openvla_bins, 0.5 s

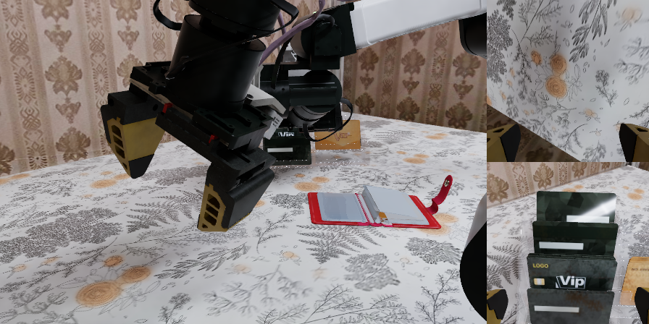R 83 -74 697, -8 8 99, 100 -5 8, 92. L -58 21 329, -35 81 47, 78 53 -34, 75. Camera 228, 0 -95 -30

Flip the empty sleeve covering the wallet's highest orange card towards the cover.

155 117 125 103 111 109 247 130 128 129 128 127 127 207
